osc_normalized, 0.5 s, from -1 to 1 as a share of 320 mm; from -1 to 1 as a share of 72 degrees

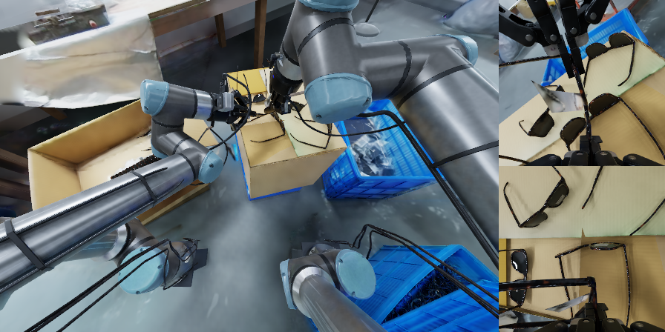R 466 -75 753, 34 10 -93, -90 -24 -36, 5. L 483 -6 701, 38 -75 -54, -82 0 -58, 5. Camera 69 -3 1108, 45 1 -89, 1 -100 0

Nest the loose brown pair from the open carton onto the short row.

[0.000, 0.000, -0.001, 0.000, 0.000, 0.000, 0.22, 0.000, 0.000, 0.001, 0.000, 0.000, 0.000, 1.00]
